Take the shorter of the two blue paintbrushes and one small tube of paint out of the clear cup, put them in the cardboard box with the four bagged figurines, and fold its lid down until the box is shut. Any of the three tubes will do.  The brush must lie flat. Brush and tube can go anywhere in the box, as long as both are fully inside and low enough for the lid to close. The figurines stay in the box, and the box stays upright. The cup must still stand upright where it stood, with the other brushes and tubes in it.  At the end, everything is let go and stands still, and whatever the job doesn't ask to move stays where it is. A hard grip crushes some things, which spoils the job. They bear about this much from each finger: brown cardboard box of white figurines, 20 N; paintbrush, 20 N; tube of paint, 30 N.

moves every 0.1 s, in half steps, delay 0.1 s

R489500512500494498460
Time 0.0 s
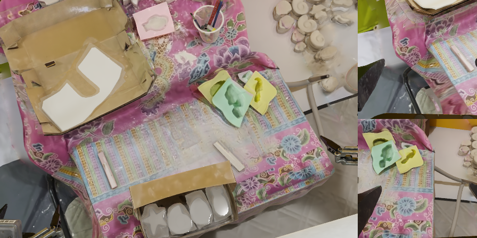C570 R586711329457558569586502552102e630662187 L428706284497557582600504501101e470664139

R476502523501486496460
R449504550502470490460
R430506570501458486460e617504659
R417504585504450484460e624486701
R416508587504448482466
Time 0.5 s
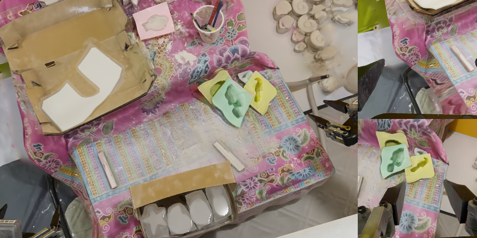C570 R574711339446561558571495571040e645663209 L428706284497557582600504501101e470664139

R417504585507450479481
R419498584511452478492
R421492574516452475500e522428690
R430490572520456474500e492458658
R434484565523458470500
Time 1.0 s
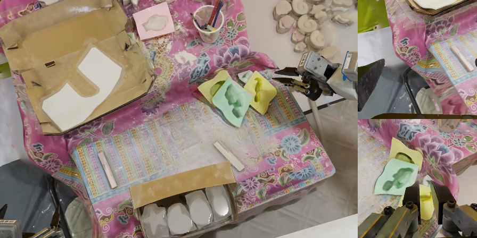C570 R551711360438569537526474593014e656655263 L428706284497557582600504501101e470664139

R428476561525460471500
R420466564517460471500
R420468562508462467500
R425464569500466463500
R428464570495468460500
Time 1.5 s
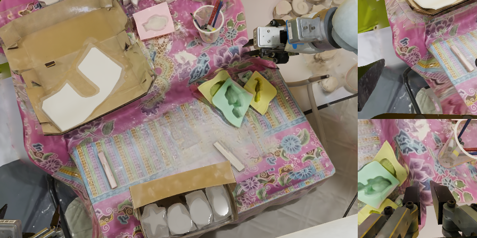C570 R535708372448582525485463592014e640658292 L428706284497557582600504501101e470664139

R430466570489470458500
R435468567485472458500
R447472562486480462500e365392604
R457474554489484467500e383362580
R484484542494490474500
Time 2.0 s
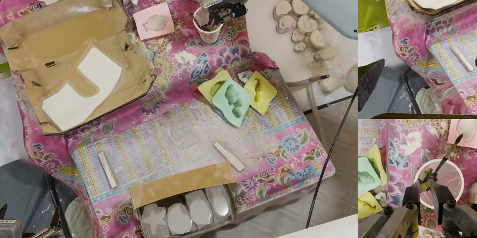C570 R517702385476597504452485586014e607644324 L428706284497557582600504501101e470664139

R497490532498494481500
R505498515498498491500
R503498507
R503500503
hold
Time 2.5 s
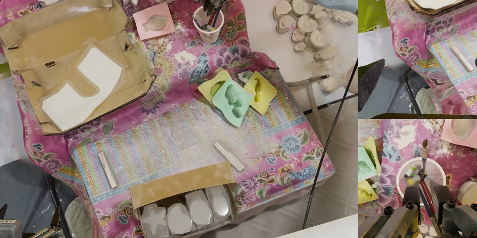C570 R515700390486599501447492585014e595631330 L428706284497557582600504501101e470664139

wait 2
R500510500
R498522501
R494546501
R490562500e491500502
R492558498e493492503
R501544504
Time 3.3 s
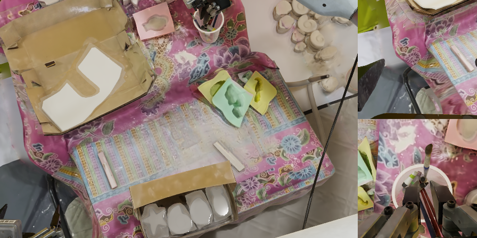C570 R514709389485599500447492585014e594632330 L428706284497557582600504501101e470664139

R499524504
R496518499
R498510500e498488501
R498506500e500484502
R503500505
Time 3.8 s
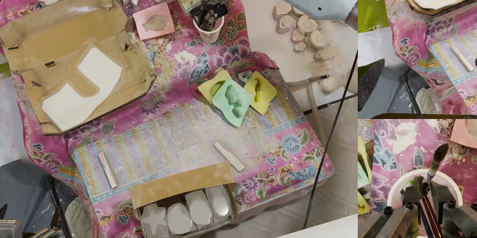C570 R513715390486599500447492585014e593631330 L428706284497557582600504501101e470664139

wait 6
R500500498
R500502498
R500504498
R500504498e500482502
R500504498e500478502
R507504504
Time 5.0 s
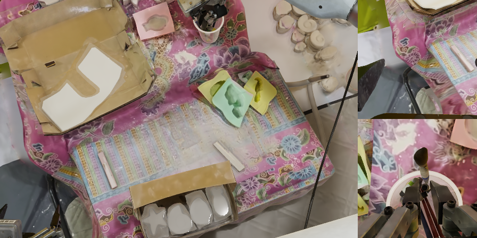C570 R513715390485599500447492585014e593629331 L428706284497557582600504501101e470664139

R502504500
R498504500
R498504500e498484501
R500504498e498480501
R506504501502500499491
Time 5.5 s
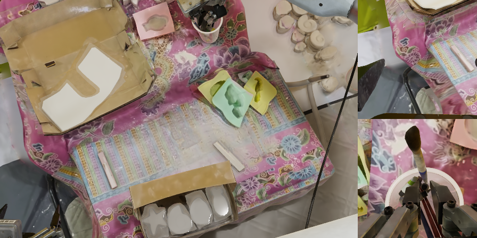C570 R513716390485599500447492585014e592626331 L428706284497557582600504501101e470664139

R500500500500500500491
R500500500500500500495
hold
hold
hold
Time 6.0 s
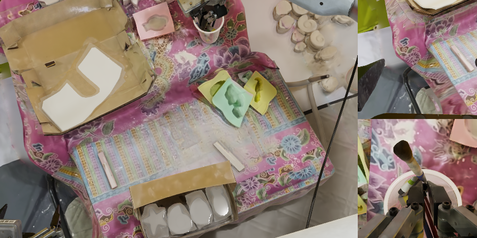C570 R513716390486599501447492585007e592625331 L428706284497557582600504501101e470664139

R498494500
R496488499
R494472499
R493458496
R490444498
R490434498e496450499
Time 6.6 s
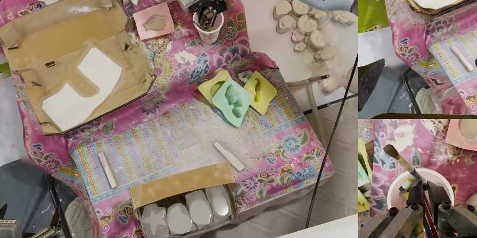C570 R512710390486599501447492584007e592622331 L428706284497557582600504501101e470664139

R492434498e498446500
R500440502
R502460500
R500474500
R500488498
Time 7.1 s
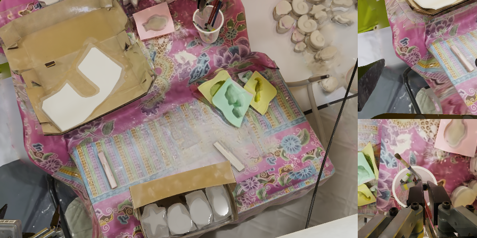C570 R511697390485599501447491584007e592613331 L428706284497557582600504501101e470664139

R499494498e498482500
Re496484499
hold
hold
hold
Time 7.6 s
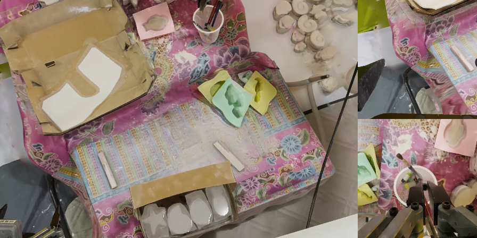C570 R511695389485599501447491585007e593611330 L428706284497557582600504501101e470664139

hold
R505494487499500504500
R513488472499500506500
R532474440497504514500
R539462411495504521500
R546456390495502523500e637490448
R544454381493502523500e632494436
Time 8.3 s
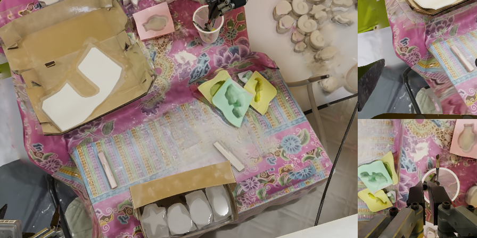C570 R518689373471596498452487586007e614611323 L428706284497557582600504501101e470664139

R547462377491496521500
R543470375491492521500
R536482371488486518500
R533492366486480515500
R529508365483472512500
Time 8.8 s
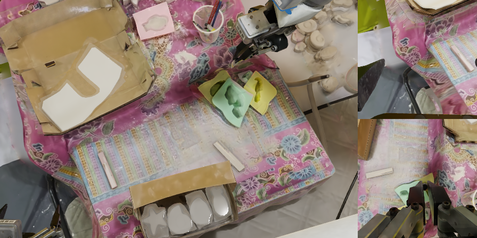C570 R528682345457590488448486584007e638613309 L428706284497557582600504501101e470664139

R525518364481466510500
R520528367480462506500
R518536369481458504500
R515546374483458502500e497530503
R512552378485458503500e494532509
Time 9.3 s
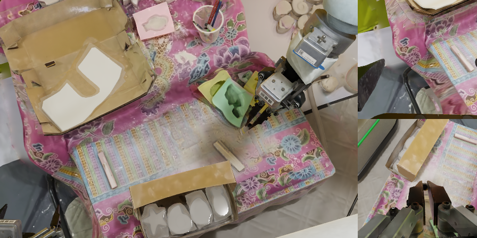C570 R534687311460583460423493564007e646617302 L428706284497557582600504501101e470664139

R504562386495464505500
R500570393504472507500
R493582408520484513500
R488592427533496518500
R485584449537508519500
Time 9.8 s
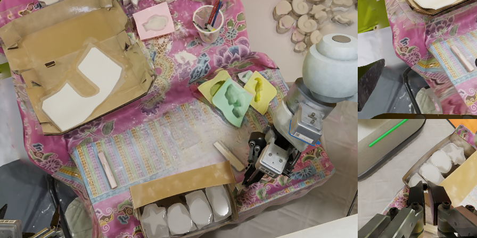C570 R532706288463584460412482543007e647624300 L428706284497557582600504501101e470664139

R483576465539516519500
R483572478540520522500e533530446
R483572476538520521500e522536460
R485576476535520518500
R485580476533520518500
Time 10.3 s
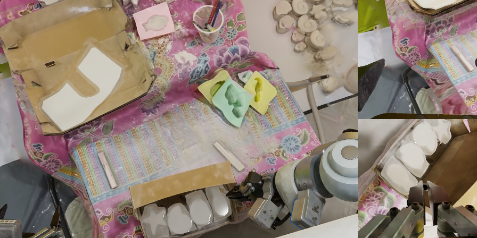C570 R525727288442581509428443539007e654632289 L428706284497557582600504501101e470664139

R491568475517512508500
R499560477
R496532501e492530498
R499520504e500520490
R502512500
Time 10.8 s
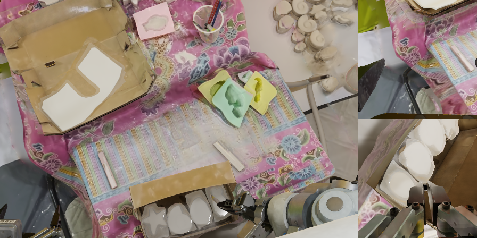C570 R522737285439577518432437538007e651642291 L428706284497557582600504501101e470664139

R504508501
R501504502
R501502502
hold
R504502501
hold
R502502500500500500511
R502500500500500500511
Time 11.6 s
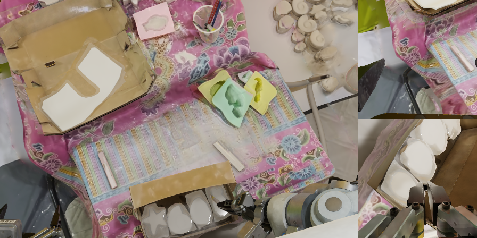C570 R523738285439577518432438539007e651642290 L428706284497557582600504501101e470664139

R511490498500500500509
R518478494
R532472493484502490500
R546472494466502480500
R542468514462500477500e516466485
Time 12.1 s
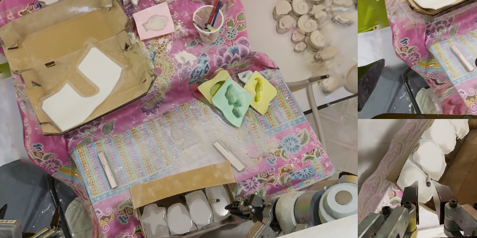C570 R529736282445583509428447546017e654638288 L428706284497557582600504501101e470664139

R540476524459500474500e499488504
R539480536457504474500
R537482543457506474500
R529472581461512483500
R518464617465518492500
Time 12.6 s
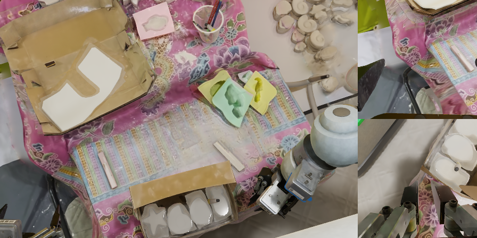C570 R542729286466588467422494563017e653634291 L428706284497557582600504501101e470664139

R501464646483524504500
R485464655498528516500
R476462646507530522500e504512493
R473464646513530525500e505518489
R471464633512528527500
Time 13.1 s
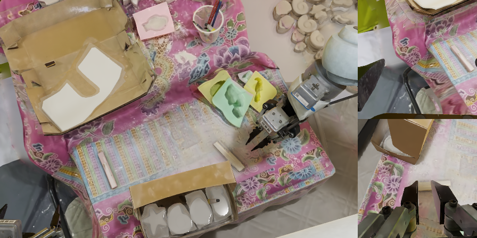C570 R538720318450581471437489577017e650635294 L428706284497557582600504501101e470664139

R472466629512528527500
R471466625511526531500
R472468621510526535500
R473470617507524539500
R474472611505524540500e482546506
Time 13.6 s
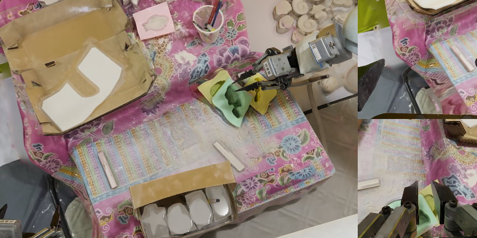C570 R529709351423563493464466587017e650639293 L428706284497557582600504501101e470664139

R475476607504522546500e476560507
R476474603502522552500
R483484592499520547500
R485486581500516543500
R491494557500512529500
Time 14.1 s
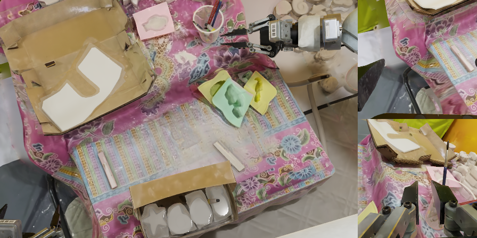C570 R522700375404525509497455589017e643651296 L428706284497557582600504501101e470664139

R497500538498508516500e475544500
R497496520500504508500e487528495
R498498508
hold
hold
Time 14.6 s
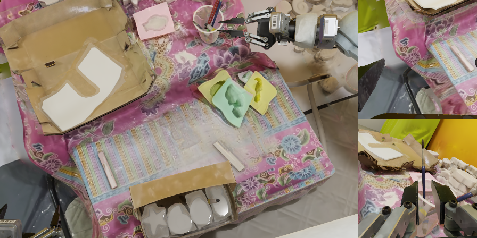C570 R521699382402514514506455589017e637659298 L428706284497557582600504501101e470664139

hold
R487500501
R477502503
R458504505501498502500
R445504508
R449504507e465532508
R461502507e473530502
